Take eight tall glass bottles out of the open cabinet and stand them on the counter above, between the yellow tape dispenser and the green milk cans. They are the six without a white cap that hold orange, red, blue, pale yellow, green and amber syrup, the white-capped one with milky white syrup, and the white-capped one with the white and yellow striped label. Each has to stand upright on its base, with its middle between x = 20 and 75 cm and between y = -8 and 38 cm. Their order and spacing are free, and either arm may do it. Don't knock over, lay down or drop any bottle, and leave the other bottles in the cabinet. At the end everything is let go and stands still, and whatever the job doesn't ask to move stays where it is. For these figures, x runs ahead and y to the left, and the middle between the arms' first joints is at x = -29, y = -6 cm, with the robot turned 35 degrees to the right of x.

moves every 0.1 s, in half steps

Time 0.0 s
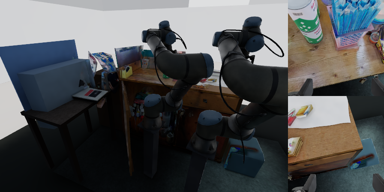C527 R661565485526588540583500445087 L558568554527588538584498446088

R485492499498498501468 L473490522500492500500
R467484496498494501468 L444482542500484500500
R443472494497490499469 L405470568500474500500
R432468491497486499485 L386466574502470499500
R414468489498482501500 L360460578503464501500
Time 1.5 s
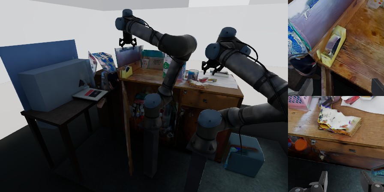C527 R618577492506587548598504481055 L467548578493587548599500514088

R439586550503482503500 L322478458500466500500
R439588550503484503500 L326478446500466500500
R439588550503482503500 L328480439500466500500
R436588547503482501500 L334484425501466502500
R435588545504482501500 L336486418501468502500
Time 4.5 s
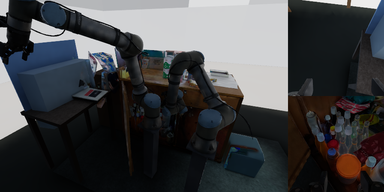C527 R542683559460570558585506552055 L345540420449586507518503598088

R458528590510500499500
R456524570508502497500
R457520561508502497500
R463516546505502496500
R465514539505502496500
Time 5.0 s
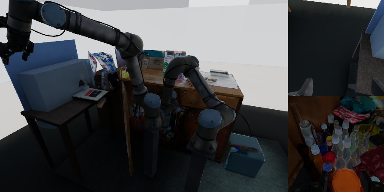C527 R533688574462568563586501551055 L345540420449586507518503598088

R479510520
R491506509
hold
hold
R498516520501500504494
R497532537504498505494
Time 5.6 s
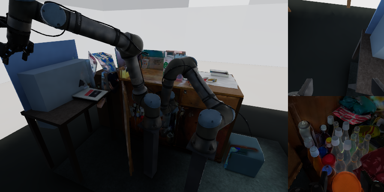C527 R531690577462567564586501551052 L345540420449586507518503598088

R487560551506500506494
R479576549510502505500
R467598551513506508500
R461606553515506508500
R461606553515508508500
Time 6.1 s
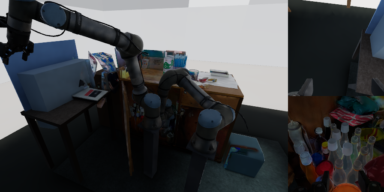C527 R525709589460559571587501549049 L345540420449586507518503598088

R463598548515506508500
R468584538515506508500
R472574530513504506500
R477560518512506504500
R479550513509504503500
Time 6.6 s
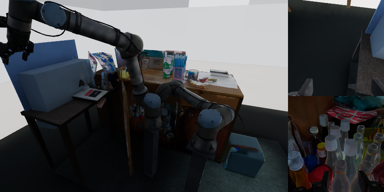C527 R519726597461549578589500545049 L345540420449586507518503598088

R489528504507502502500
R494512502
hold
hold
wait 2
R493510511
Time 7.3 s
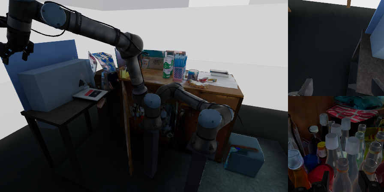C527 R517729597461547579590500544049 L345540420449586507518503598088

R489520523
R482532540
R480538547
R480536549
R481532544
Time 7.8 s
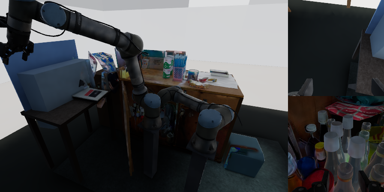C527 R513735605461547579590500544049 L345540420449586507518503598088

R487522532
R492516522
R499508509498500501460
R500504506498500501460
R501502504500502500460
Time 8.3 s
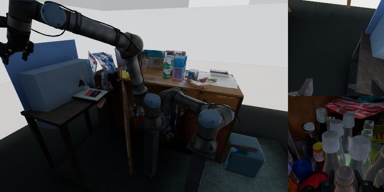C527 R511738609461547579590500544031 L345540420449586507518503598088

R501498504500502500467
R503500501500500500471
R500500500500500500471
R500500500500500500471
hold
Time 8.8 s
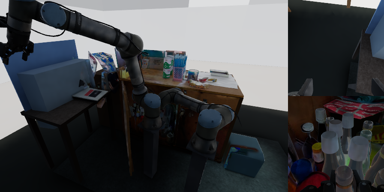C527 R511738610461547579590500544028 L345540420449586507518503598088

hold
hold
R499482498
R499464498
R499432498500498500490
R496410499
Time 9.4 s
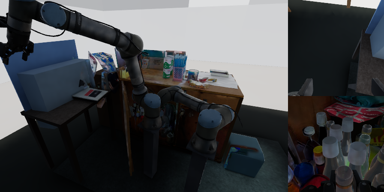C527 R512734609461548579590500544028 L345540420449586507518503598088

R497382497503496501490
R501368497503496501490
R503352497503494501490
R508348497503494501490
R515352489504492501490
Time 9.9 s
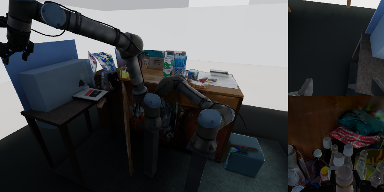C527 R512707607458547577588500548028 L345540420449586507518503598088

R522356478504490501490
R535380459504490499490
R541398446501490497490
R545432420501486496490
R541448402499484498490
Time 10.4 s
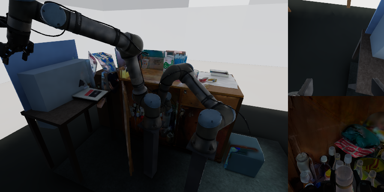C527 R520682595451548573583498556028 L345540420449586507518503598088

R540472379499480498490
R537480372498480501490
R546486367498476501490
R551484367499474504490
R560480370499474504490
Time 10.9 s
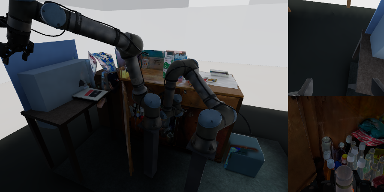C527 R530679565439549562571500570028 L345540420449586507518503598088

R559476373499474504490
R548470379499480503490
R533468384501484502490
R504460399503490501490
R488454413504492501490
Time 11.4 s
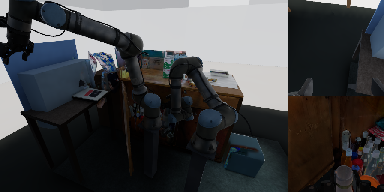C527 R538673539430548553561502579028 L345540420449586507518503598088

R473432446504494501490
R473416465504496499490
R470388493
R468376506
R468360525503498501490
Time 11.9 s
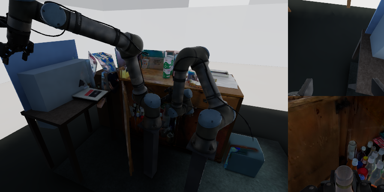C527 R531652534429548552559501581028 L345540420449586507518503598088

R468358530
R463356535
R464358537
R458360537
R455360536
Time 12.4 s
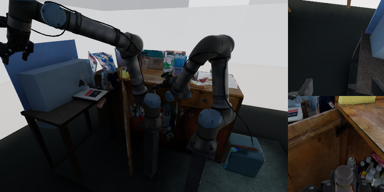C527 R523621541429548551558501581028 L345540420449586507518503598088

R449362536
R449362536
R448362534501502502490
R449362532
R449362532501504502490
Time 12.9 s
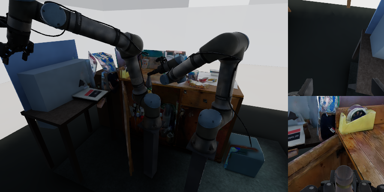C527 R512592549429548552559501581028 L345540420449586507518503598088

R450360534
R451360535499504503490
R451360537
R454370545497504503490
R458380552497504503490
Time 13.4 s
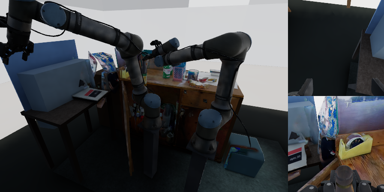C527 R501562558430548552561503579028 L345540420449586507518503598088

R468408574499506503490
R477428588
R488454616504506499490
R491466630505506496490
R493482644505508496490
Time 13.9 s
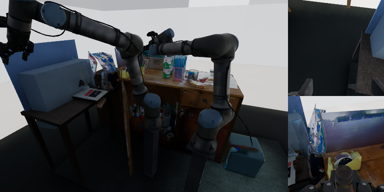C527 R496550578432548555564503577028 L345540420449586507518503598088

R496488645503508497490
R499496648502508499490
R501500647504508499490
R500506645504508499490
R501508641502508499490
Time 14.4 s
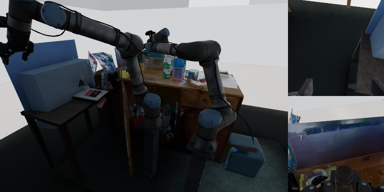C527 R495550613436548561569500572028 L345540420449586507518503598088

R503516630500506500490
R503522617501506502490
R503526598
R503524585502506499490
R503528552
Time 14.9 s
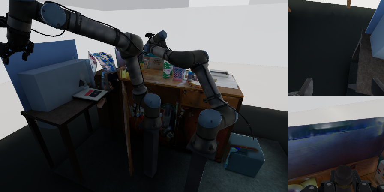C527 R496555635438547563571501570028 L345540420449586507518503598088

R503534527
R503528508
R502520506
R501508504
R503504501
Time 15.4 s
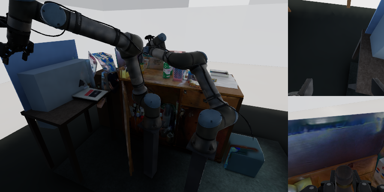C527 R496560639439547564572500569028 L345540420449586507518503598088

hold
hold
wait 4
R503502501500500500522
R503502501500500500522
R503502501500500500522
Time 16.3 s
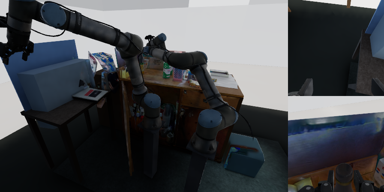C527 R496560639439547564572500569041 L345540420449586507518503598088

R504502501500500500515
R520504483496502495500
R537508465493504492500
R540514444492508490500
R533522436494510489500
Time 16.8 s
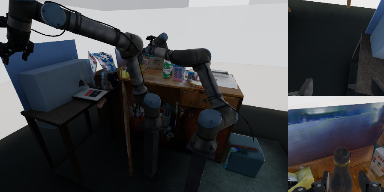C527 R501562634442552563574499568050 L345540420449586507518503598088

R525540416495510491500
R523552398494508496500
R524562382494506500500
R525564380494506502500
R527564377494504502500
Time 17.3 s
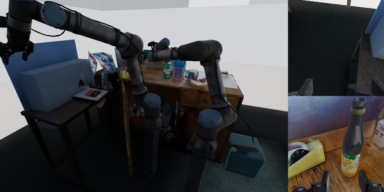C527 R508577609449557564578500562050 L345540420449586507518503598088

R527566377494504502500
R529566379494502502500
R527566379495502504500
R529566379
R528568377497504503500
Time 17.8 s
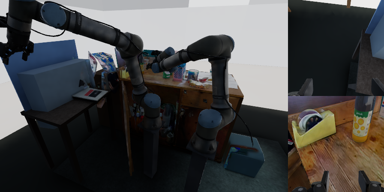C527 R514593582449559562579504561050 L345540420449586507518503598088

R530568380497504503500
R530568380495504504500
R530570382495502504500
R532574382495502504500
R535584391495502504500
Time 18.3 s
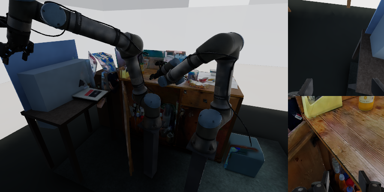C527 R522610555449560561581508558050 L345540420449586507518503598088

R540590400495504504500
R544602418495504504500
R547608427494504502500
R544622443494504500500
R539628451494506500500
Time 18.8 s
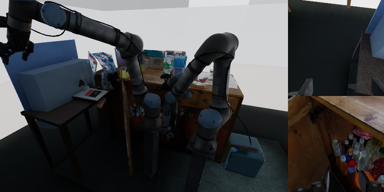C527 R532635538450562560582512555050 L345540420449586507518503598088

R531636466494506500500
R523640475494506500500
R518638492491506499500
R519632500491508499500
R521610525491506499500
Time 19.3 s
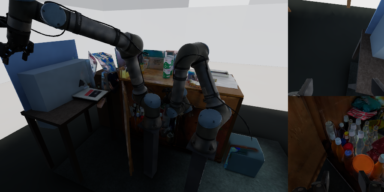C527 R538665534454566559585514550050 L345540420449586507518503598088

R523598543494504500500
R525580580494504500500
R525578599493506498500
R515570621492510496500
R506570625494510496500
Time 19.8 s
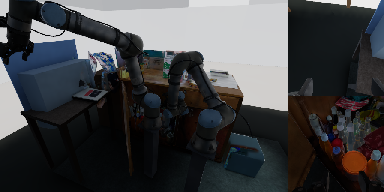C527 R542682551457570558587516546050 L345540420449586507518503598088

R489572624498514494500
R481578620500516494500
R472586611504518492500
R467592608506518492500
R465598598509518491500
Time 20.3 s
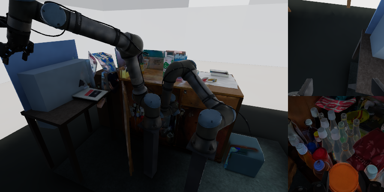C527 R538702580470571564594510533050 L345540420449586507518503598088

R465598598510520492500
R467594585511518494500
R467588578509518495500
R470576561509516495500
R472568554509514495500
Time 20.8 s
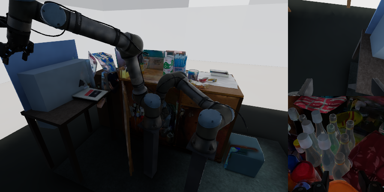C527 R532720597482567572598504521050 L345540420449586507518503598088

R473552539507512496500
R475544532507510496500
R482524516503506497500
R492512507
hold
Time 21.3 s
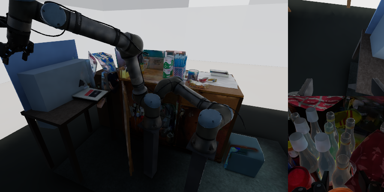C527 R528729603489565575599500515050 L345540420449586507518503598088

R498496501
R498496501
R496496501
R496496501
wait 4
R498510513
R498520526
R497538541
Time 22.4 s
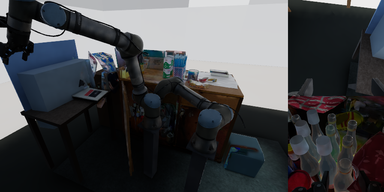C527 R526729605488564576599500515050 L345540420449586507518503598088

R501548546
R499548547
R501544542
R501532527
R502526518
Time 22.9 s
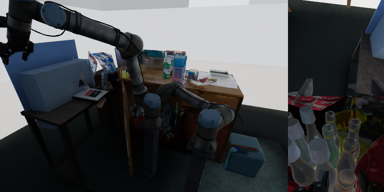C527 R525737615488564576599500515050 L345540420449586507518503598088

R504516507499500498460
R505514503499500498460
R506508498499500498460
R506508498500500500467
R506508498500500500472
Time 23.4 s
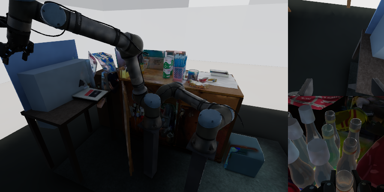C527 R525738616488564576599500515028 L345540420449586507518503598088

R506508498500500500472
R503508497497500499472
R503508497
R503508497
R503508497
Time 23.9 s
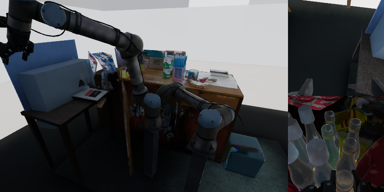C527 R525738616488564576599500515028 L345540420449586507518503598088

R503508497
R501490496
R498470494497496499490
R494438494500494500490
R486414496500490500490
R485390494503490501490
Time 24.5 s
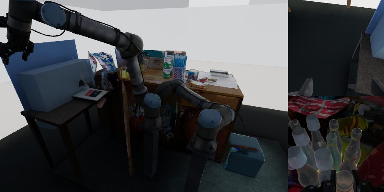C527 R524727615485565575598500519028 L345540420449586507518503598088

R482376491503488501490
R485364486505486503490
R484358482507484502490
R486364471509484503490
R490374465512486504490
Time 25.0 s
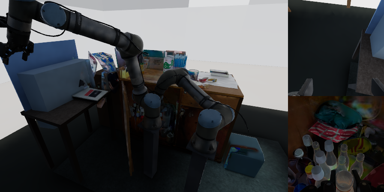C527 R520698611476561575595501530028 L345540420449586507518503598088

R499402446510486505490
R505422433508486504490
R526452407500484500490
R539464396497482497490
R556482382492480494490
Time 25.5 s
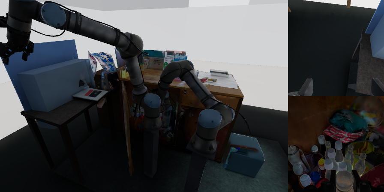C527 R525685592466560573591501542028 L345540420449586507518503598088

R563488380490478495490
R566494375488478496490
R563494373489478497490
R554486370491482499490
R544480367491484499490
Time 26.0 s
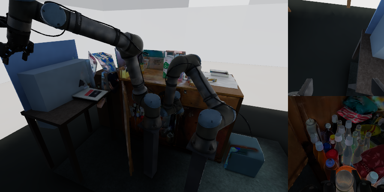C527 R538684563457567561583503556028 L345540420449586507518503598088

R525470372496488499490
R509466375500490500490
R494454394504494501490
R489446411506498500490
R482420439506498500490
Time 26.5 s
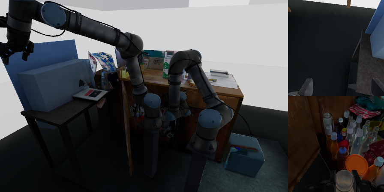C527 R539674539454566559580502560028 L345540420449586507518503598088

R480402454
R478376478504496501490
R477368487
R471360501
R467362509503498501490
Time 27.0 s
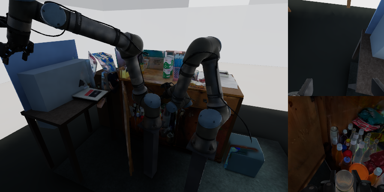C527 R534647534453565559579500562028 L345540420449586507518503598088

R459362522
R454366528
R446368535
R444372535
R443374538
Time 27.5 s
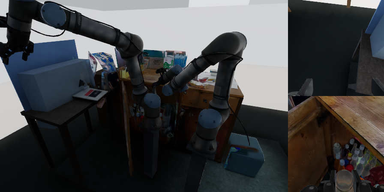C527 R523618541452564560578500562028 L345540420449586507518503598088

R442372536500498500490
R443372538
R442372536
R442372536
R444372535
